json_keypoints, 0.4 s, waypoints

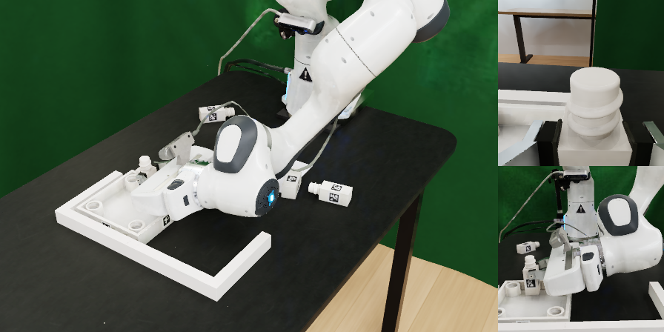R 501 -113 71, 0 -99 -17, -100 -1 3, 30. Camera 1278 619 770, -71 -45 -55, -54 84 0
{"arm": {"points": [500.5, 5.8, 90.6, 525.4, -112.4, 69.8, 475.8, -112.7, 71.4]}}

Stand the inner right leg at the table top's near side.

{"arm": {"points": [502.7, 10.4, 93.8, 510.7, -108.1, 74.2, 490.7, -107.8, 74.2]}}
